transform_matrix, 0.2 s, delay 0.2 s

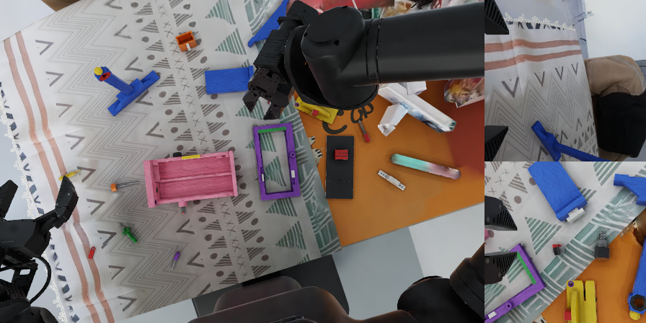R 364 -135 97, -14 16 -98, -71 -70 -1, 29. L 369 356 122, 78 -18 -60, -23 -97 -2, 108. Camera 271 -55 808, -1 -1 -100, -31 -95 1
right matrix: 0.685 -0.714 -0.144 0.364 -0.696 -0.700 0.160 -0.135 -0.215 -0.010 -0.977 0.097; gripper: 0.029
left matrix: 0.577 -0.230 0.783 0.369 -0.150 -0.973 -0.175 0.356 0.803 -0.016 -0.596 0.122; gripper: 0.108

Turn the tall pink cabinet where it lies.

right matrix: 0.575 -0.810 -0.116 0.344 -0.789 -0.587 0.185 -0.098 -0.218 -0.015 -0.976 0.105; gripper: 0.030
